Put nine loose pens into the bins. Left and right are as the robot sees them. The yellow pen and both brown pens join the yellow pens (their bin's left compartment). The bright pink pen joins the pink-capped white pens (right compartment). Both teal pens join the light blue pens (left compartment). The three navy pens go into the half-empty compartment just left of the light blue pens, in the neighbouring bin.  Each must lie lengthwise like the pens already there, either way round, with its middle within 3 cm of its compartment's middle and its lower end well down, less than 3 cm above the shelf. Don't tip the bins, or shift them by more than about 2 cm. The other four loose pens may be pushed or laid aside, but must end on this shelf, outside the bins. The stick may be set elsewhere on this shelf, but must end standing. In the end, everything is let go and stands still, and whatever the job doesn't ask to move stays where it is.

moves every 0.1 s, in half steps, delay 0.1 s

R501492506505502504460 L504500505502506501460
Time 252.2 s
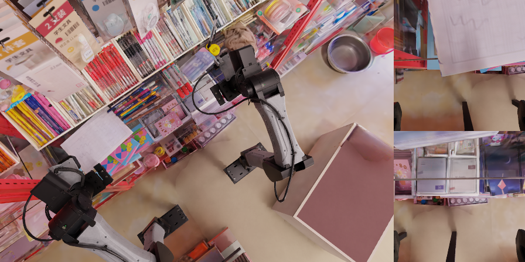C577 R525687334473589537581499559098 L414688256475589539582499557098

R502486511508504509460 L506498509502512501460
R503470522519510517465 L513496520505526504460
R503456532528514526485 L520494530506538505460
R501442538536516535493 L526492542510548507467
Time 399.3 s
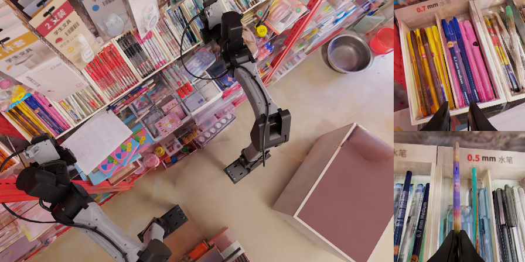C577 R504678399449525582583491554005 L386676285453536580588518544017

R512492517507510500496
R512488514509508502496
R510492513507508500496
R510498513507508500496
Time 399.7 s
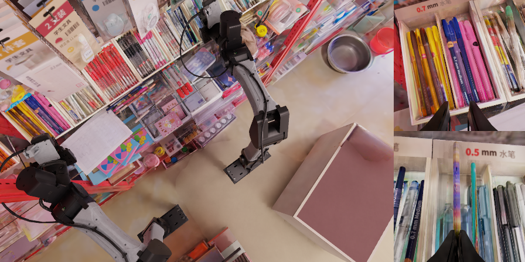C577 R504680400449525582584491554005 L386676285453536580588518544017

R510504513506508499496
R509508514504508498496
R509510514504508498496
R510504513504508498496
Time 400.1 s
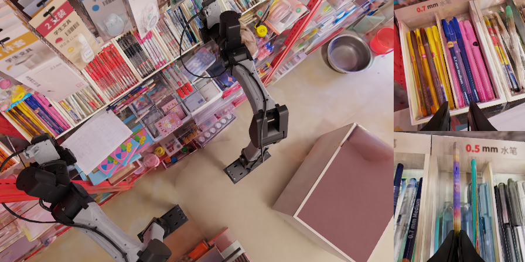C577 R504682400450527582584491554005 L386676285453536580588518544017

R510498510506508499496
R511494508508508499496
R511492508508508499496
R511492508508508499496
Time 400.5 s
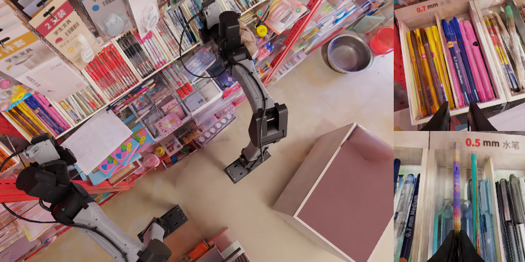C577 R504683401450527582584491554005 L386676285453536580588518544017

R511490508507508500496
R510490507506506499496
R508492503506504499496
R504494501
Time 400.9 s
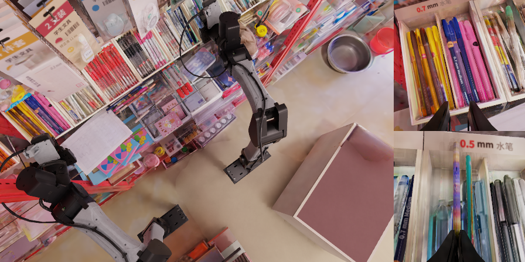C577 R505682402452525584585490551005 L386676285453536580588518544017

R503496500
R501494498
R501494498
R500494497
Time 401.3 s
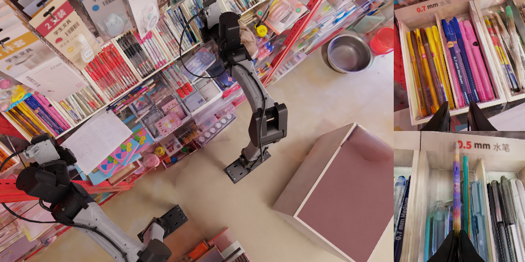C577 R505682402453525585585489551005 L386676285453536580588518544017

R500494497
R500496497
R500494497
R500496497
R500496497
R501496498
R501496498
R501496498
R501496498
R501496498
R501496498
R501496498
R501496498500500500514
R501496498500500500513
R501496498500500500510
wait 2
